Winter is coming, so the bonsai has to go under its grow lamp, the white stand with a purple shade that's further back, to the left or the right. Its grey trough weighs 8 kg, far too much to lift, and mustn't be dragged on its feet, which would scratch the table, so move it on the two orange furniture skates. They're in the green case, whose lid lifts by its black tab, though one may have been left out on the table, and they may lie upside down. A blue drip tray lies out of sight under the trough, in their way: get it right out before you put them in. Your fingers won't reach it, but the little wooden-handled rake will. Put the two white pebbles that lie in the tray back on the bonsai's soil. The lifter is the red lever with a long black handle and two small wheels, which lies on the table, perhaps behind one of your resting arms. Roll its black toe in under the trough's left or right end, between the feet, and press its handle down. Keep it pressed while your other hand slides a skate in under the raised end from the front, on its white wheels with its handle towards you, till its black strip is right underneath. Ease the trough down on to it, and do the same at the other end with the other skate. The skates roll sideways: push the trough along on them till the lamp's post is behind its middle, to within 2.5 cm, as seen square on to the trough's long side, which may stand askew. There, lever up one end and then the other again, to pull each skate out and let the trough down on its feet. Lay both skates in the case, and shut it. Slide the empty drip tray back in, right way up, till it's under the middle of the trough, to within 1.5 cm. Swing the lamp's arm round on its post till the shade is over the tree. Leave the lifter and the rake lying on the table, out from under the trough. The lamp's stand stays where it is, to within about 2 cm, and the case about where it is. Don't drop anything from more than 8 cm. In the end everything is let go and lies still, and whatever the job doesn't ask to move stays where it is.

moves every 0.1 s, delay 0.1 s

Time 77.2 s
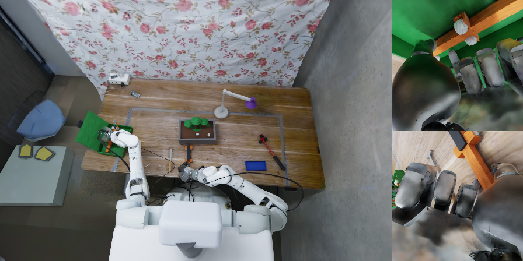C563 R484841357508593537600495493029e586781292 L361837420504597526400503505029e425784312

L500510499
L500508499
L500505499500500500469
L500502500500500500469
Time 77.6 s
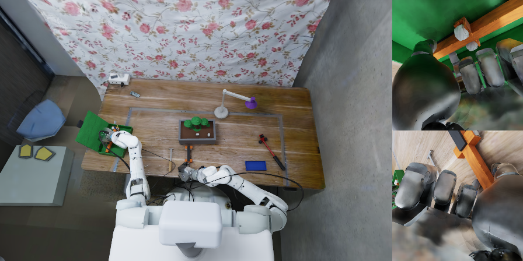C563 R484841357508593537600495493029e586781292 L360839420504597526400503505021e426784312

L501502499499500500489
L501502499499500500489
L500502499500500500489
L500502499
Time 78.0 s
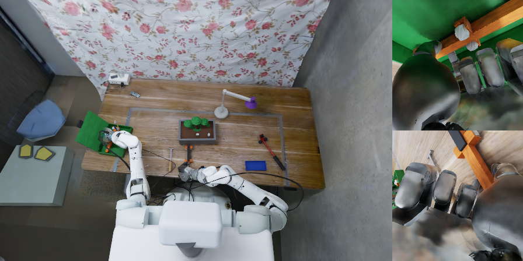C563 R484841357508593537600495493029e586781292 L360839420504597526400503505014e426784312

hold
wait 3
R501484500 L500484499
R502469500 L500467499
R515468505497500504500 L500459502501503504490
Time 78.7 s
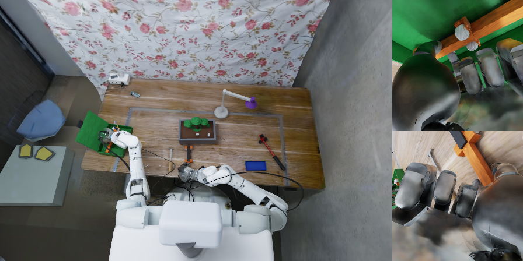C563 R484838356508593536600495493029e588780292 L361837419506597525400505505014e425784312

R529477507494500507500 L502461502503505507490
R542485510493500506500 L506469499502506507490
R528491506495500503500 L505481499501504505490
R526489507495501502500 L506485499502505507490
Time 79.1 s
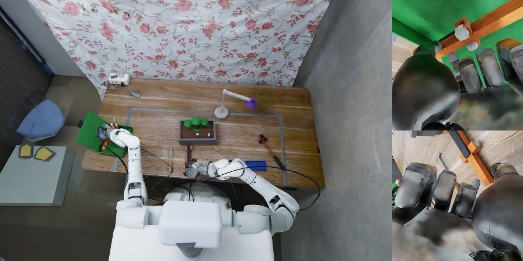C563 R493829356498596528600504495029e597772292 L363824419501596527401498510014e423786307

R528483505491501504500 L511486497502507510490
R537479512491502504500 L514485495502508512490
R526487512495502502500 L509492497501505507490
R521484512494502501500 L510493496501505507490
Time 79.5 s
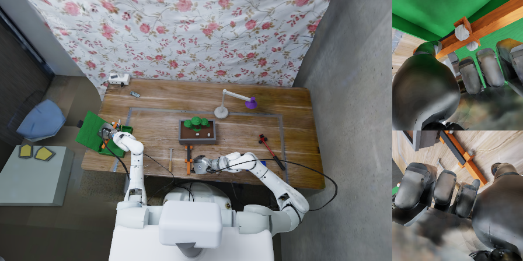C563 R503823357491598516599510493029e604765293 L367819417492595530403486518014e423789300

R520476508490502503500 L512488496502506510490
R526470517491503502500 L517488495502508512490
R520482514495502500500 L511493496501505507490
R514480514494503500500 L511494496501505507490
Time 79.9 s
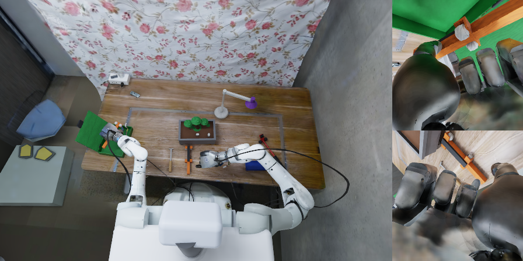C563 R510814359487599503598514489029e607759297 L371816416483593533407474525014e423791293

R512472510490503501500 L513489496502506510490
R514466516490503501500e504472524 L518490494502508511490
R511478514495502500500e505477516 L513495496501505507490
R508478514495503498500 L512494495500505508490
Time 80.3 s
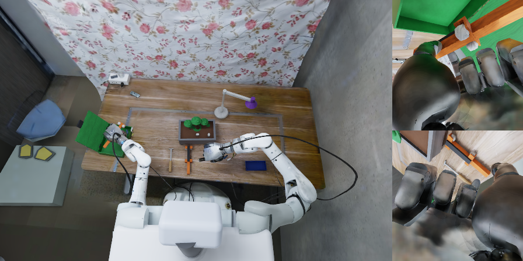C563 R513804362483598491598515484029e608752304 L376813413476589537413463532014e423792285

R503471509490503499500 L515490495501506510490
R503465515490503500500 L519490494502508511490
R503477512495502499500 L513495496501505507490
R499477511494502499500 L513494495501505508490
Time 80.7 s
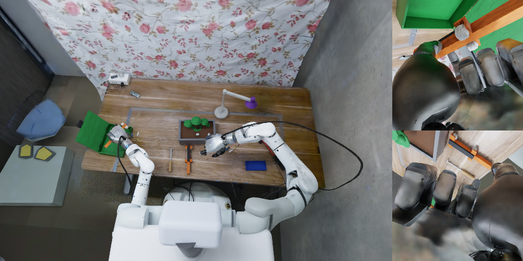C563 R515793365482596479597513478029e607744312 L382811411468585541421452537014e422793279

R494470508490502500500 L516490495502506510490
R493464513490503499500 L520491493502508511490
R497478510495502499500 L514495496501505507490e492498488
R494479509495502499500 L513495495501505507490
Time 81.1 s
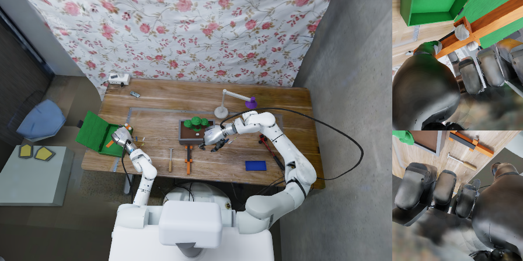C563 R512781368480592467596511474029e605738319 L388808409462580546430442542014e420793272

R489473506491502499500 L517491495501507510490
R485466508490502499500 L520491493501508512490
R491479507495501499500 L514494495501505507490
R489480506495501499500 L514495495501505507490
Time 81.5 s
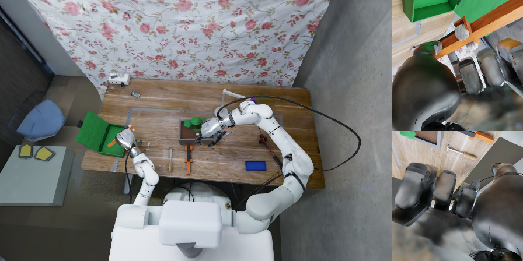C563 R508772370479588457595508470029e602733325 L393806406456574551440434546014e417792268

R484475504491502498500 L517491495502507510490
R480470505490502498500 L521491493502509511490
R487480503495501499500 L514495495501506507490
R486482502495501498500 L514495495501505507490
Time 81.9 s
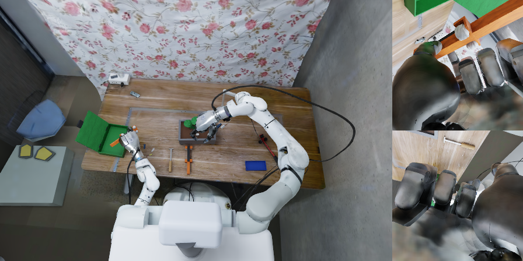C563 R502761372479582447594503467029e596728332 L399804403453568557453426549014e415791262

R481477500491502497500 L517491494502507510490
R475472500490501497500e481475517 L521492492502508511490
R484482501494500498500e488477511 L514495495501505507490
R485485500494500496500 L516495495501506507490
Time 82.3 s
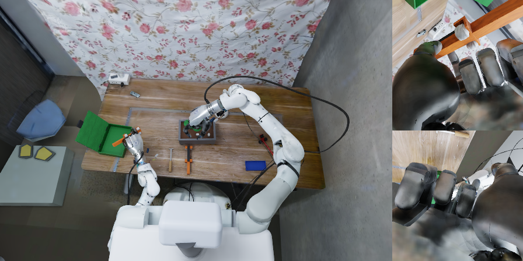C563 R494753372479575437594497465029e590723338 L405802400450560562466420550014e412789258

R478480497490500494500 L520490493502508510490
R475479495490499494500 L521491492502508511490
R479492486492498495500e483482509 L524492490502510513490
R483505476492498496500e494486503 L529490489503512515490
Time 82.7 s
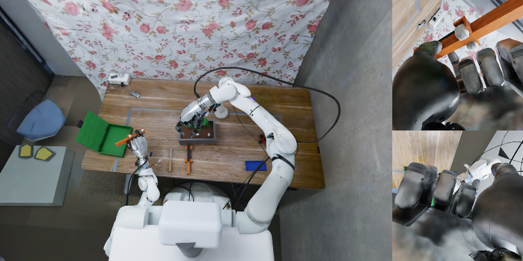C563 R486746371484567428593487467029e583717343 L412799397449552569482415550014e408787255

R492509483496499496500 L532491487503513516490
R498504493 L532491487503512516490
L531492487503512516490
L531492487503513516490
